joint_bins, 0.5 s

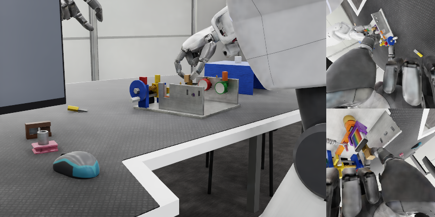R joints 123 -10 -63 117 -43 -46 -23, 354 10 108, -3 33 -94, -99 -10 -1, 14, tips -48 -86 193, -47 -107 193, -28 -79 94, -8 -80 88, 11 -86 81. L joints 156 -41 -97 90 -37 19 29, 413 305 264, -43 -50 -75, 87 0 -50, 31, tips -50 79 191, -49 120 192, -26 85 90, -5 87 85, 13 92 75. Camera -397 926 251, 67 -72 -20, -73 -68 0

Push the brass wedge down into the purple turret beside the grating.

123 130 127 125 127 125 128 0 128 128 128 128 128 128 128 128 128 128 128 128 128 128 128 128 128 128 128 128 128 128 89 128 128 128 128 128 128 128 128 128 128 128 128 128 128 128
